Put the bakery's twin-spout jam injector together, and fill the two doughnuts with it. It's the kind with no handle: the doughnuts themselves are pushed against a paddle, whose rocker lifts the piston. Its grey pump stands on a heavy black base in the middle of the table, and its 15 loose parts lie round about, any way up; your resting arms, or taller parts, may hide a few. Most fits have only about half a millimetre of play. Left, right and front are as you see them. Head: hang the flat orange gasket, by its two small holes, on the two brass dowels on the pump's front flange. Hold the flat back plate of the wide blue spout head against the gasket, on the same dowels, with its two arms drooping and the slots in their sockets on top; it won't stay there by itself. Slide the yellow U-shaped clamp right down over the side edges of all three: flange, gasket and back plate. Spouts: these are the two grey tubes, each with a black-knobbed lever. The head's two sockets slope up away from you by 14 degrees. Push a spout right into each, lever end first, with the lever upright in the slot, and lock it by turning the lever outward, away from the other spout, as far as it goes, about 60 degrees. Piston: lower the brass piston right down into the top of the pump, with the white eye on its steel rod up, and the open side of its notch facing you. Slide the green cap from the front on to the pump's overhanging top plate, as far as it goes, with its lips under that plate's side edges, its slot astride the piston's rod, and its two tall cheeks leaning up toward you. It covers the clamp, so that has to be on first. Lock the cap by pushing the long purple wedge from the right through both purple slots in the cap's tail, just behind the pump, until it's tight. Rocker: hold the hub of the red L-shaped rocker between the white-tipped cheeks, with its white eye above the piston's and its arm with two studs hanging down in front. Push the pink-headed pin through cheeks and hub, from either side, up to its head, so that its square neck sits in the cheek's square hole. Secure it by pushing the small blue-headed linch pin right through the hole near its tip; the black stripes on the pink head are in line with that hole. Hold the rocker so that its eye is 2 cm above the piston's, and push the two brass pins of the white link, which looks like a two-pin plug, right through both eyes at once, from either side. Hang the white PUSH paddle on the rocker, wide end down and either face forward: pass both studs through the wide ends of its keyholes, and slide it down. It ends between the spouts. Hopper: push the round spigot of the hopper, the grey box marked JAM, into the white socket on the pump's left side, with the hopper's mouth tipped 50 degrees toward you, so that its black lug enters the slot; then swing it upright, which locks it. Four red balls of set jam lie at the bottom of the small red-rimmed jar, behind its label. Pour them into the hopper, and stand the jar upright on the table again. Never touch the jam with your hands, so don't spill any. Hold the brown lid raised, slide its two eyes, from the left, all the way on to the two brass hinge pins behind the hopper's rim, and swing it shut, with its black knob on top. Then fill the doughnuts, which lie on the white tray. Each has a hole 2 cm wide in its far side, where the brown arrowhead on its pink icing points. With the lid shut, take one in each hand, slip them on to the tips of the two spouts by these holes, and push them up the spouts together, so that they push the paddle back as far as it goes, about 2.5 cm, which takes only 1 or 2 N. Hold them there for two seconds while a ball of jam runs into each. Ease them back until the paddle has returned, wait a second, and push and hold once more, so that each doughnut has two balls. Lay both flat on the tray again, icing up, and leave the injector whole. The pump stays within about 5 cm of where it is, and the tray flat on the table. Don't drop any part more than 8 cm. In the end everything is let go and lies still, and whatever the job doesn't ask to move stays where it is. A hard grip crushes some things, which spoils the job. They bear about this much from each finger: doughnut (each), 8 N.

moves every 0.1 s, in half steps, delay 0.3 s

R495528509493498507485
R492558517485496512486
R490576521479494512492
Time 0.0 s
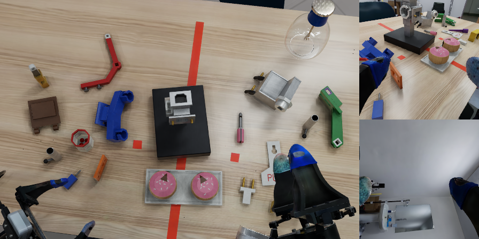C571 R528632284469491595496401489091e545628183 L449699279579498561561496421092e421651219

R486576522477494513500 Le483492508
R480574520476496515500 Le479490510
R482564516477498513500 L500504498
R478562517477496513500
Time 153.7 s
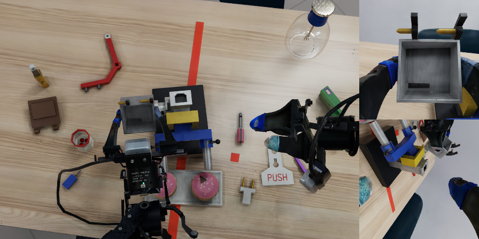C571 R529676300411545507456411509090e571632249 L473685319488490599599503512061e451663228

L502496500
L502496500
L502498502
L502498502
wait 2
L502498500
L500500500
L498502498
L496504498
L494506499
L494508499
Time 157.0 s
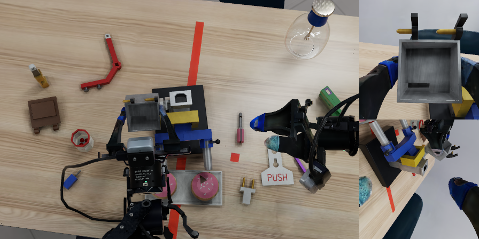C571 R529676300411545507456411509090e571632249 L475684319491490599600501509061e451663229

L486500500
L486498500
L486498500
L486498500
L488498501
L488498501
L490498501
L492500501
L494500501
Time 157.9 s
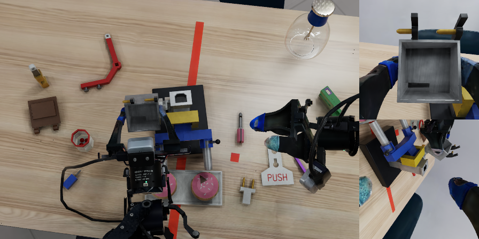C571 R529676300411545507456411509090e571632249 L475684319490490599599501510061e451663229

hold
hold
hold
L506500501
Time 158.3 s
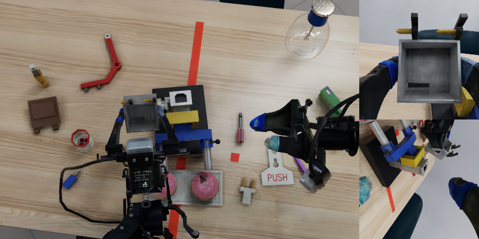C571 R529676300411545507456411509090e571632249 L474684319489489599599502511061e451663229

L512502501498500500490
L514504502496500500490
L519504504
L517506504496502498490
L510506503
L508506503
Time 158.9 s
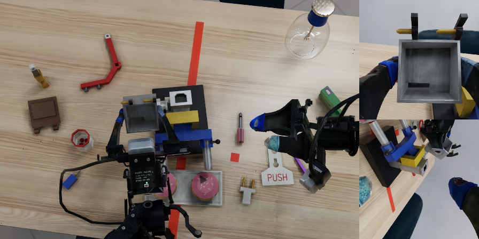C571 R529676300411545507456411509090e571632249 L474684319488490599599503513061e451663229

L508506503
L506506503
L506506501
L504504502
L502504502
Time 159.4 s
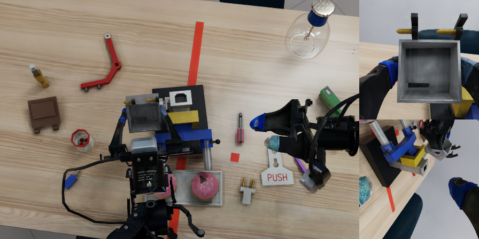C571 R529676300411545507456411509090e571632249 L475684319488490599599503513061e452663229

L502504500
L500504500
L500504500
hold
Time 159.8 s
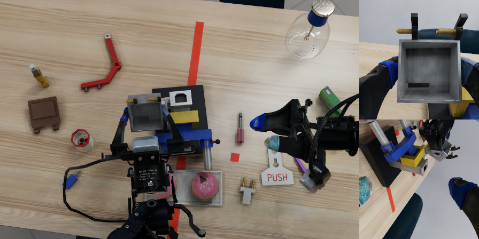C571 R529676300411545507456411509090e571632249 L476684319489490599599503512061e452663230

hold
L496504504484500498490
L495502511471502497490
L496500515467502496490
L496498515470502497490e496500500
L496498517470500497490e506500501
L496500517467500496490
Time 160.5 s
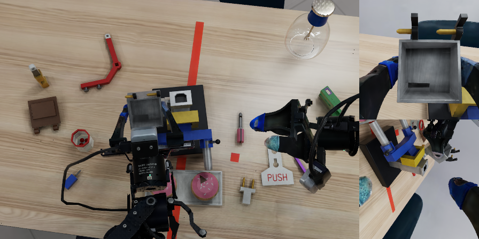C571 R529676300411545507456411509090e571632249 L476684321488503599599502512061e451663230

L496502517467500496490
L496502517468500498490
L496502517468500498490e517502524
L496504517469500495490e523500528
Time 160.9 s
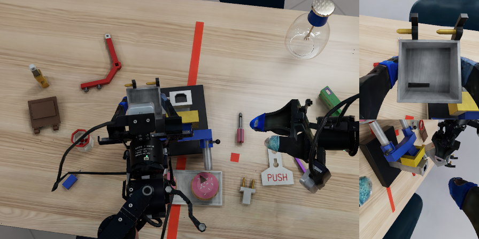C571 R529676300411545507456411509090e571632249 L476684323489526596599503511061e450663232

L496506515467496494490
L496506517467498494490
L496508515469498495490
L497508512471498497490
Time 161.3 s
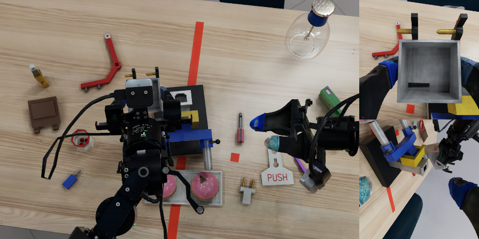C571 R529676300411545507456411509090e571632249 L476685326490548587600503509061e453664238

L497506510478498499490
L497508510477500497490
L499510510473500497490e494490549
L497508508479498496490e491490543
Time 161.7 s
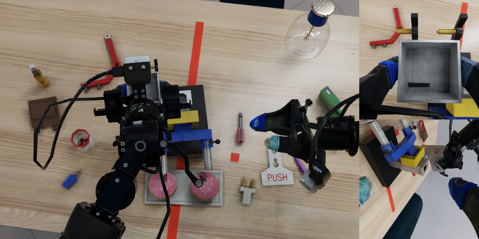C571 R529676300411545507456411509090e571632249 L475686328491565576600503509061e455663247

L499504506490500497490
L496504502
L498504502
L498504502
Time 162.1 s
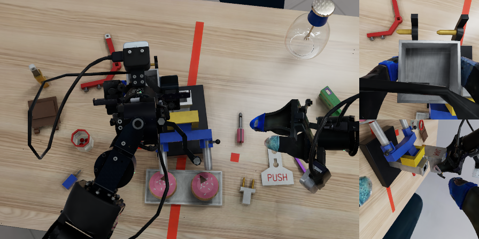C571 R529676300411545507456411509090e571632249 L475687329492575565600503509061e455662254

L498504502
L498504502
L500504502
L500504502
L498504502
L498504502
L500504502
L500504502
L498504502
L498504502500498500527
L500504502500500500527
L498506498498500500519
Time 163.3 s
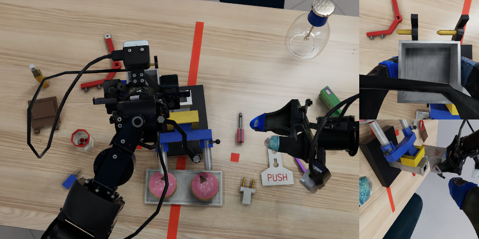C571 R529676300411545507456411509090e571632249 L475687329492576564600503509061e455662254

L498506496
L498504498
L498504498
hold
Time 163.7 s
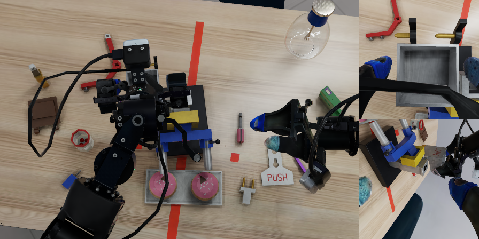C571 R529676300411545507456411509090e571632249 L475687329493576565600502509087e455662255

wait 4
L500482484
L503462470
L492438499509498493500
L479430527513494488500
L457444543511490491500
L449456548509490493500
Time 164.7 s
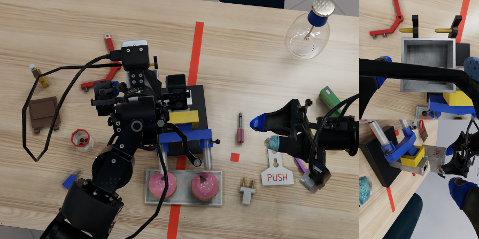C571 R529676300411545507456411509090e571632249 L475682327493576565600502509087e454661255

L441468547506490495500
L461480531504494498500
L456498523498492498500
L446514522492492499500
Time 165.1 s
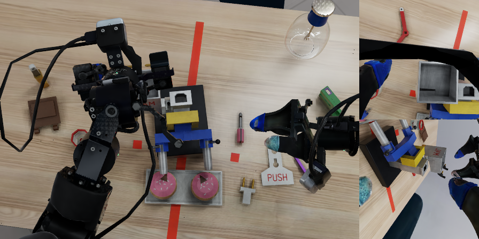C571 R529676300411545507456411509090e571632249 L468673334494573568599495514087e452660259

L427516531492488501500
L452506522496492502500
L455514515494492501460
L447526514490492501460
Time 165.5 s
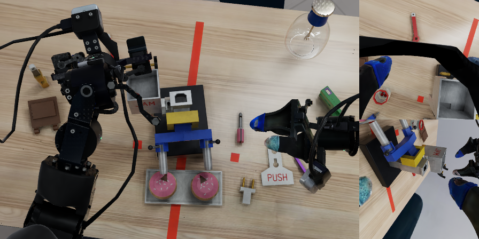C571 R529676300411545507456411509090e571632249 L459674338492575565598494520087e449659263

L431536516488488501466
L453520513494492501485
L457522509494492501495
L449530510492492501500
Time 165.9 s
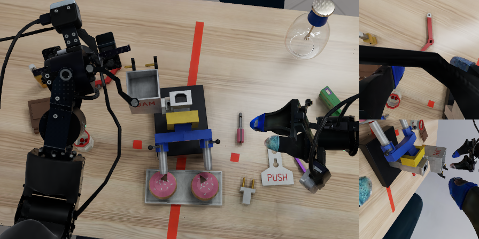C571 R529676300411545507456411509090e571632249 L449679341487579560597496525049e446657265

L432538508488488501500
L455522507492492501500
L456522505492492501500
L446530506492492501500
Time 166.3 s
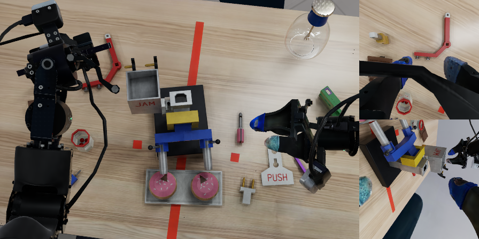C571 R529676300411545507456411509090e571632249 L439685342484583554595498531039e443656267

L432538504490490501500
L454522503494492501500
L460518501494492499500
L460522501494494499500
